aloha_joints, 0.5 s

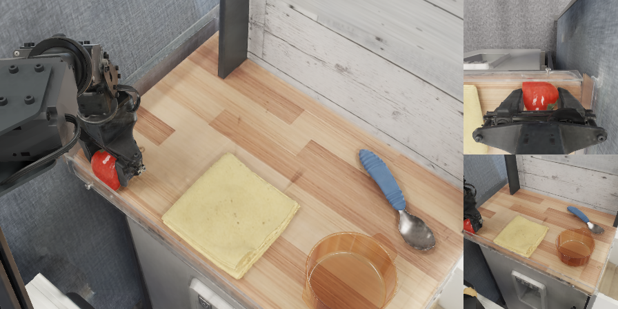R joints 43 13 31 3 45 39, 209 193 22, 1 0 -100, -1 100 0, 40. Camera 4 -152 599, 43 36 -83, 65 -76 0
[0.751, 0.226, 0.547, 0.052, 0.783, 0.672, 0.79]

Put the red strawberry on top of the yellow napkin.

[0.731, 0.152, 0.520, 0.048, 0.888, 0.657, 0.00]
